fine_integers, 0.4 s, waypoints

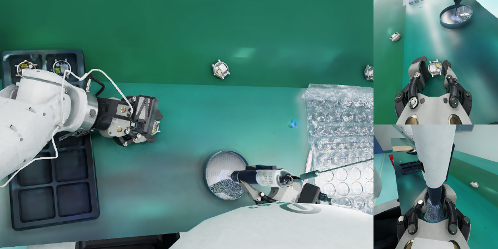R 185 -164 99, 53 85 -5, 85 -52 5, 29. L 300 9 21, -10 -90 -41, -96 19 -18, 36. Camera 144 205 865, 18 -30 -94, -6 -95 30
18530,-16436,9928,-16383,-9629,-16033,2909,29987,924,2093,12720,-17478,10257,3559

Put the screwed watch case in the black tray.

18478,-16501,10217,-16503,-9688,-15943,0,29768,700,2715,12724,-17593,10495,0
